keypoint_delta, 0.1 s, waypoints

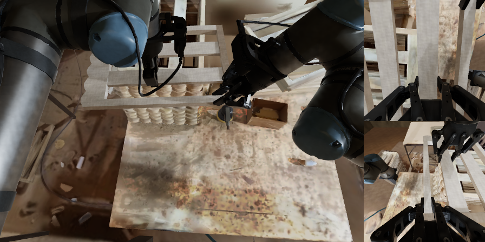R 87 480 280, -58 81 -2, -4 0 100, 23. L -90 489 359, 0 100 0, 4 0 -100, 51. Camera 829, -2 91 41, 100 2 0

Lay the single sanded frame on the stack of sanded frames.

R496499520500500522501500477 L497498522499500543503499462
